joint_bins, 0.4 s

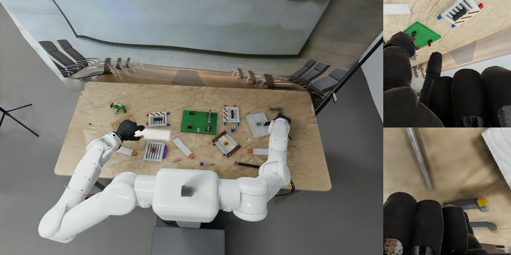R joints -57 -56 71 -42 -59 12 23, 550 -524 11, 21 30 -93, -59 80 12, 95, tips -39 -88 196, -32 -211 195, -3 -130 114, 11 -124 105, 25 -126 96. L joints 142 -34 -126 -129 38 -19 -8, 351 269 239, 7 -44 -89, 97 -18 17, 30, tips -19 136 202, -15 166 189, -25 138 99, -4 131 97, 12 130 94. Camera -166 -34 1308, 47 3 -88, 5 -100 -1

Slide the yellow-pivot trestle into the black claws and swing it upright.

99 139 136 90 135 138 136 255 128 128 128 128 128 128 128 128 128 128 128 128 128 128 128 128 128 128 128 128 128 128 70 128 128 128 128 128 128 128 128 128 128 128 128 128 128 128
